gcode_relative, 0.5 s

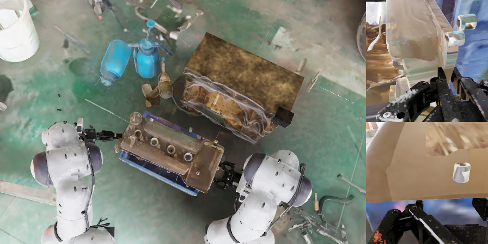R 313 -253 96, 44 88 -17, 89 -45 0, 71. L 479 202 125, 5 -99 -16, 7 16 -98, 15. Camera 6 9 1534, 36 -8 -93, -3 -100 8

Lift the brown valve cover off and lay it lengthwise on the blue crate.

T1 G91 G1 X-0.5 Y0.2 Z-7.3 A0.0 B0.0 C0.0 S71.9
T2 G91 G1 X0.2 Y0.2 Z-7.2 A0.0 B0.0 C0.0 S0.1
